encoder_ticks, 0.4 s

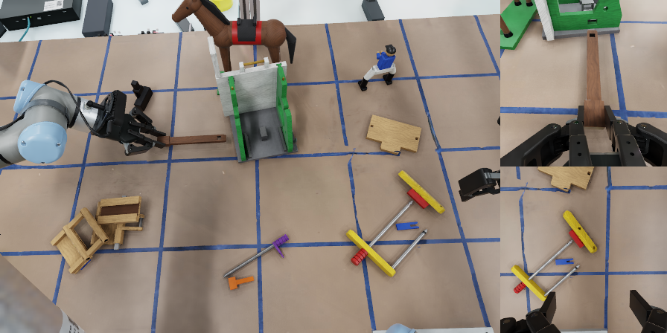R joints 59 -111 126 -106 -89 -31, 356 -427 209, 0 0 -100, 0 -100 0, 87. L joints -71 -121 -106 -60 48 113, 598 255 38, 2 -71 -71, -100 -4 1, 26. Camera 175 -20 791, 40 4 -91, -2 -100 -5
2722,790,3476,842,1030,1699,87,1243,675,839,1370,2589,3336,26

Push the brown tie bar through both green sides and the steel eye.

2722,790,3476,842,1030,1699,88,1262,673,849,1346,2596,3361,0
